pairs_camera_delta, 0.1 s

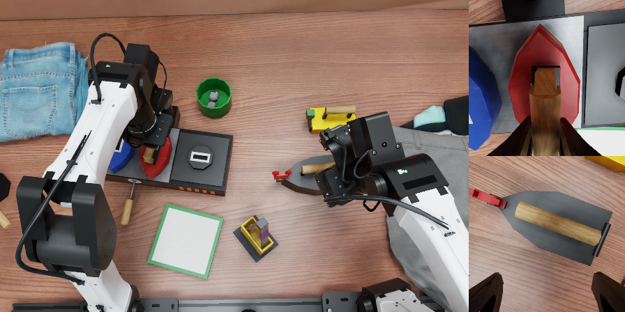R 199 43 777, -15 5 99, 89 -43 15, 67. L -175 -29 841, 0 36 93, 97 23 -9, 21. Camera 893, 0 -34 -94

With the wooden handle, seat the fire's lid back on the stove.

R: position x=+0 y=+0 z=+0 grip=+1 | L: position x=+0 y=+0 z=+0 rotation rx=+0.1 ry=+0.0 rz=+0.0 grip=+20
